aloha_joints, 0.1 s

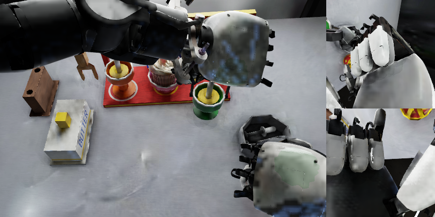R joints -58 -46 34 -12 26 -110, 320 -143 64, 5 -2 -100, -35 -94 0, 73, tips 40 124 70, 44 24 78, 27 74 5, 40 74 -9, 51 73 -27. L joints 14 -84 77 122 -31 -1, 477 -49 140, 0 3 -100, -6 -100 -3, 27, tips 35 -99 69, 35 -45 71, 12 -75 5, 24 -76 -10, 38 -78 -26. Camera 168 25 491, 56 3 -82, -2 -100 -5
[0.237, -1.462, 1.351, 2.130, -0.549, -0.017, 0.28, 0.035, -0.099, 0.069, 0.035, -0.045, 0.071, 0.012, -0.075, 0.005, 0.024, -0.076, -0.010, 0.038, -0.078, -0.026, -1.005, -0.797, 0.598, -0.207, 0.460, -1.923, 0.76, 0.040, 0.124, 0.070, 0.044, 0.024, 0.078, 0.027, 0.074, 0.005, 0.040, 0.074, -0.009, 0.051, 0.073, -0.027]

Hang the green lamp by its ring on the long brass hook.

[0.206, -1.544, 1.467, 2.131, -0.515, -0.045, 0.06, 0.035, -0.099, 0.069, 0.035, -0.045, 0.071, 0.012, -0.075, 0.005, 0.024, -0.076, -0.010, 0.038, -0.077, -0.026, -1.011, -0.810, 0.603, -0.191, 0.466, -1.939, 0.75, 0.040, 0.123, 0.070, 0.044, 0.025, 0.078, 0.027, 0.074, 0.005, 0.040, 0.074, -0.009, 0.051, 0.073, -0.027]
